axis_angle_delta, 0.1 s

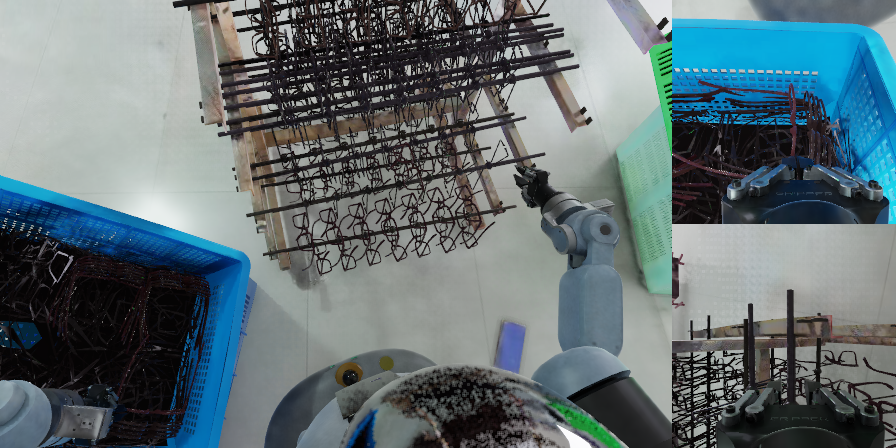R 435 -571 493, 79 -19 -59, -58 8 -81, 25. L 223 429 547, -1 -1 -100, -90 43 1, 4. Camera 122 37 1389, 35 -13 -93, -35 -94 0

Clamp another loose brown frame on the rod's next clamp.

right position: 0.0 0.0 0.0; gripper: 2.6
left position: 2.9 -1.1 2.3; rotation: 0.35 -0.94 0.00 0.6; gripper: 0.0
